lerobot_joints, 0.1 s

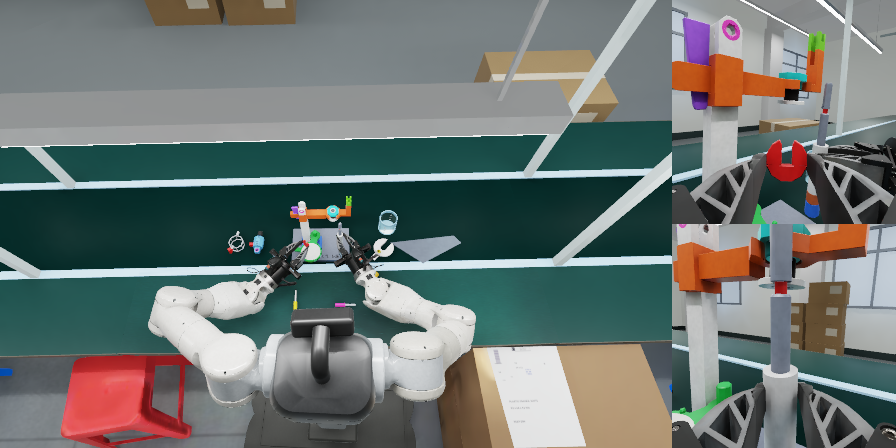R joints -57 -53 10 -79 42 -33 -26, 520 -49 140, 88 48 4, 48 -88 3, 22. L joints 28 -41 32 -85 -70 -58 4, 466 84 179, 68 -72 11, -73 -68 6, 28. Camera -152 -30 1395, 50 0 -86, -2 -100 -1
{"right_j1.pos": -56.6, "right_j2.pos": -52.7, "right_j3.pos": 9.9, "right_j4.pos": -79.3, "right_j5.pos": 42.0, "right_j6.pos": -33.4, "right_j7.pos": -25.7, "right_grip.pos": 26, "left_j1.pos": 27.5, "left_j2.pos": -40.7, "left_j3.pos": 31.6, "left_j4.pos": -85.5, "left_j5.pos": -69.9, "left_j6.pos": -58.4, "left_j7.pos": 4.4, "left_grip.pos": 34}

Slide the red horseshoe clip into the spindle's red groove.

{"right_j1.pos": -56.6, "right_j2.pos": -52.7, "right_j3.pos": 9.9, "right_j4.pos": -79.3, "right_j5.pos": 42.0, "right_j6.pos": -33.4, "right_j7.pos": -25.7, "right_grip.pos": 0, "left_j1.pos": 30.3, "left_j2.pos": -42.1, "left_j3.pos": 27.0, "left_j4.pos": -79.9, "left_j5.pos": -70.4, "left_j6.pos": -59.4, "left_j7.pos": -2.5, "left_grip.pos": 0}
